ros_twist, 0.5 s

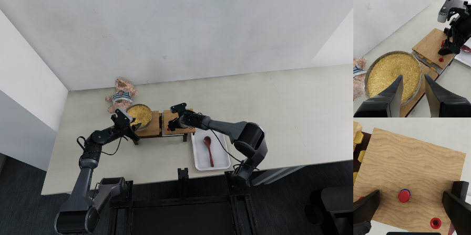R 292 -42 148, 42 9 -90, 23 -97 0, 98. L 247 175 272, 62 -53 -58, -71 -69 -13, 31. Camera -185 5 1000, 52 -2 -86, -9 -100 -3

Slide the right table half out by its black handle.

right_twist: {linear: {x: 0.013, y: -0.099, z: 0.001}, angular: {x: 0.00, y: -0.05, z: -0.23}}
right_gripper: {position: 0.099}
left_twist: {linear: {x: -0.053, y: -0.039, z: -0.003}, angular: {x: 0.08, y: -0.36, z: -0.25}}
left_gripper: {position: 0.036}
